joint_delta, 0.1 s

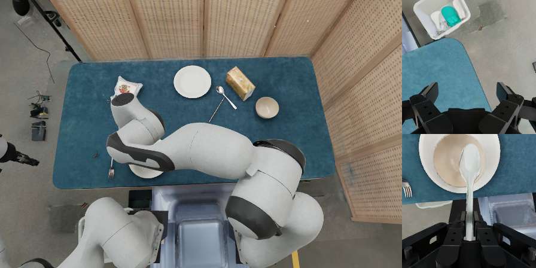R joints 29 17 28 -113 10 115 9, 270 230 194, -35 -1 -94, -5 -100 3, 9. L joints -47 -99 72 -123 88 70 165, 262 704 192, -1 0 -100, 32 95 0, 85. Camera 72 4 1107, 32 -1 -95, 1 -100 1

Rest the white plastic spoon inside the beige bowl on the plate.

R499571505529516521485491
